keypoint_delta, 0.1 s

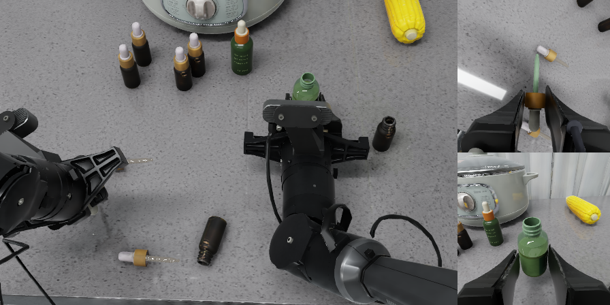R 81 627 442, 6 23 97, 100 1 -6, 32. L -176 613 313, 11 90 41, 85 -30 43, 22. Camera 690, -2 86 51, 100 2 0

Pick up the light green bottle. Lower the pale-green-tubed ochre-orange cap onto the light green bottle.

R491501483483498494462499505 L508486515503505485529502485
